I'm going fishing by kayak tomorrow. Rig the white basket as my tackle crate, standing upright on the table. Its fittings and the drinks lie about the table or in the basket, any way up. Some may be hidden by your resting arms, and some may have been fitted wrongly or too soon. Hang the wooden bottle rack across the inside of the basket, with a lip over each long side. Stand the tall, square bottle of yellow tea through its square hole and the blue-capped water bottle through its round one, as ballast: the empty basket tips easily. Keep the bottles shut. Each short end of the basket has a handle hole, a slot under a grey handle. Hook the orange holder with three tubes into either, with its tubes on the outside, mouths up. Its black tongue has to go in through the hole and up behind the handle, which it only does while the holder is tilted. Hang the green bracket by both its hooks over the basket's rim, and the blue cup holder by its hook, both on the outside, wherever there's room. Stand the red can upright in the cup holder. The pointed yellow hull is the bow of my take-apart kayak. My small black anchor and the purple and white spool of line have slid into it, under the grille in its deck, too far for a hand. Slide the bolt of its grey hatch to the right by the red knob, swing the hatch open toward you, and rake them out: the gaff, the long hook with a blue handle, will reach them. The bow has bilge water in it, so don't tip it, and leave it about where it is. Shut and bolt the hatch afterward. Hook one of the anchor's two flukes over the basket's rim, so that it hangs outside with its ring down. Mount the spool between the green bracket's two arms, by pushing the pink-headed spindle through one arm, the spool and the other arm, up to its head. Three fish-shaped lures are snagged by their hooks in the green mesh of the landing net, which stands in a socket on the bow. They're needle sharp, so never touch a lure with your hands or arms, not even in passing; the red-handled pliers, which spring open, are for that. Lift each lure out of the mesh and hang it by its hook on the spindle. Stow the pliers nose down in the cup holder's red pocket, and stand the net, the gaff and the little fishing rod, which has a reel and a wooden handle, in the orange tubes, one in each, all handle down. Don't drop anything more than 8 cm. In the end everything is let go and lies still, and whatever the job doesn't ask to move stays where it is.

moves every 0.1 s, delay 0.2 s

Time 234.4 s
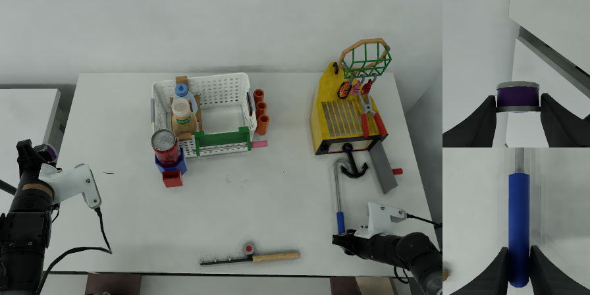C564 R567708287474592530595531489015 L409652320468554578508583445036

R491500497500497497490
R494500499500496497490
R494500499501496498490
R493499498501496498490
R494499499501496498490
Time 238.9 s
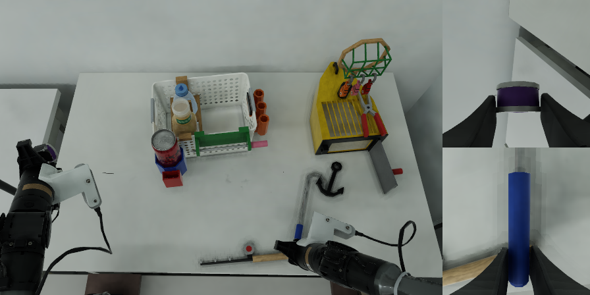C564 R539708280487596524593520470015 L409652320468554578508583445036

R476491507503499503490
R476491507503499503490
R475491507504498503490
R475491507504498503490
R475491507503498503490
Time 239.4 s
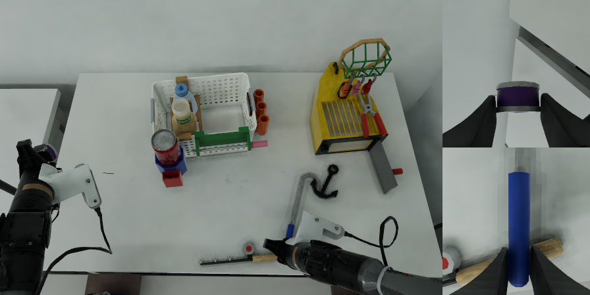C564 R533708281489597523592519466015 L409652320468554578508583445036

R480490507503498503490
R484490507504497503490
R488489508505497503490
R490488510505497503490
R491486511505497503490
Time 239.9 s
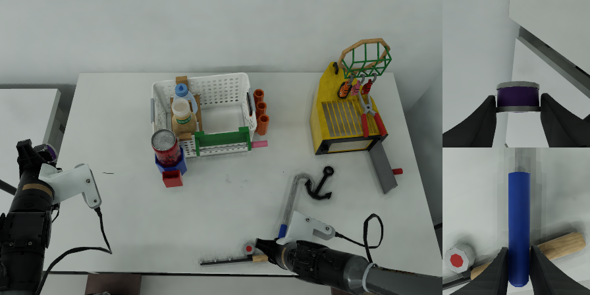C564 R529708281490597523592518465015 L409652320468554578508583445036

R491484511505497503490
R491480510506497503490
R491475510507496503490
R491472510507496503490
R491471510507497503490
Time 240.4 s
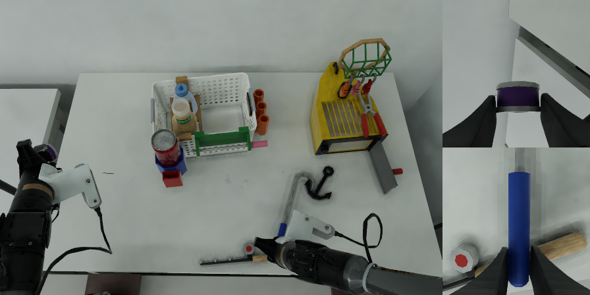C564 R528706281491597524592518465015 L409652320468554578508583445036

R491477509506497503490
R492482508505496503490
R492486508505496504490
R491486508505496504490
R491487508505496504490
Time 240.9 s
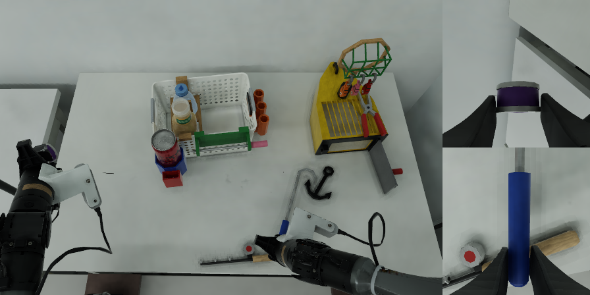C564 R529702282492596525592517465015 L409652320468554578508583445036

R491487508505496504490
R493489507504497503490
R495493505503498502490
R497496503
R498499501
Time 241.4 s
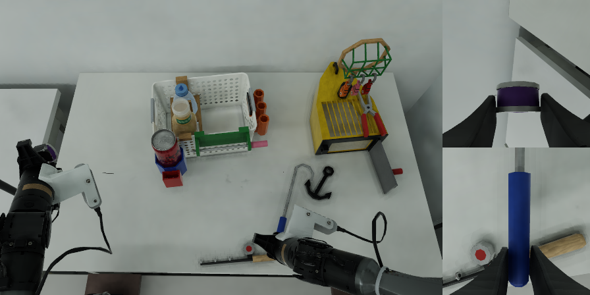C564 R527700283489595528592521468015 L409652320468554578508583445036

hold
hold
hold
R501492501500498500490
R503484501500497500490
R511485501501490498490
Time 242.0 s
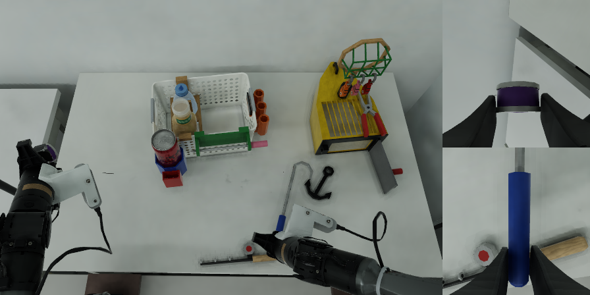C564 R527699284488595529593521469015 L409652320468554578508583445036

R520491501501486497490
R525499501501482495490
R527505499500481494490
R525507499500481495490
R523507499500481496490
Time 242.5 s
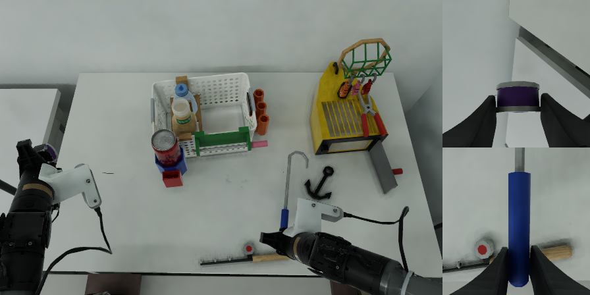C564 R531694285484594530597521486015 L409652320468554578508583445036

R521507500500481497490
R519506501500481498490
R517506501500482498490
R515506500501483498490
R515505500501484499490
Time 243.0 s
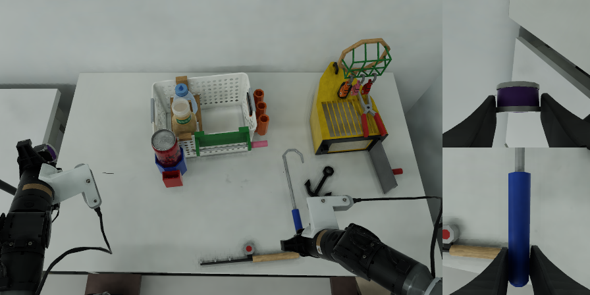C564 R542695285483595525598514515015 L409652320468554578508583445036

R515505500500484499490
R515506500500484499490
R515506499499484499490
R516507498499484498490
R516506498499484499490
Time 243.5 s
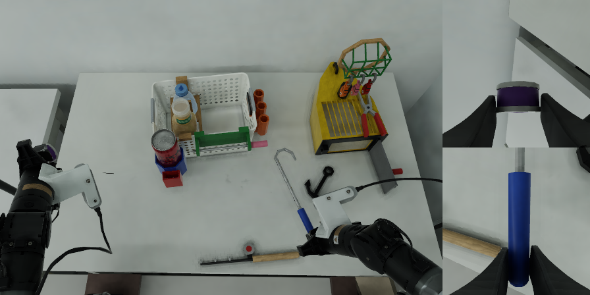C564 R549695287481595524592509537015 L409652320468554578508583445036

R516507497498484499490
R515507497498484499490
R515507496498484499490
R515507496498483500490
R516508496497482500490
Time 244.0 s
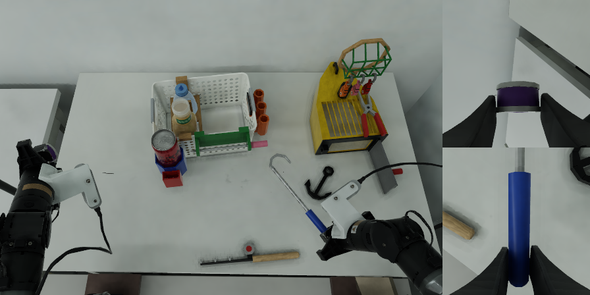C564 R558696288480596522579503561015 L409652320468554578508583445036

R516508496497482500490
R515510496497482500490
R514511497497482501490
R508516497496487502490
R502519496496492503490
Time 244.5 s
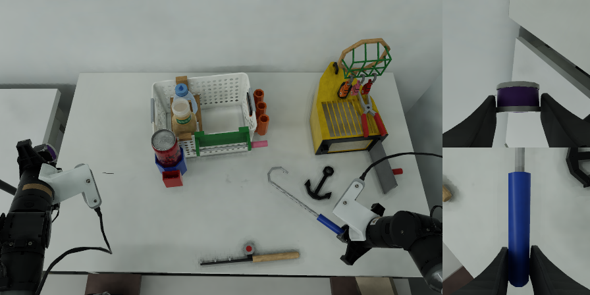C564 R567698288481596518561497579015 L409652320468554578508583445036

R498520496496496504490
R496517496497499505490
R495515496497501505490
R493514495496503505490
R493515494496504505490
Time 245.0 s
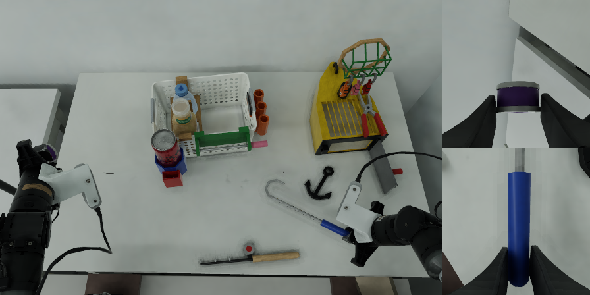C564 R570703289481597516549496587015 L409652320468554578508583445036

R493515494495504505490
R493515494495504505490
R493513494496504505490
R493510493496504505490
R493507493496504505490
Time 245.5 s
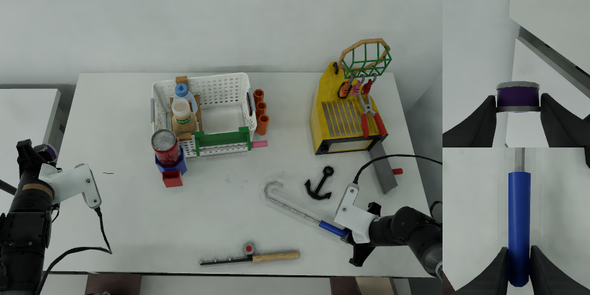C564 R570706289480597515548496588015 L409652320468554578508583445036

R493506493495505505490
R493506492495505505490
R493506492495505504490
R494504494496504504490
R496502496498503502490
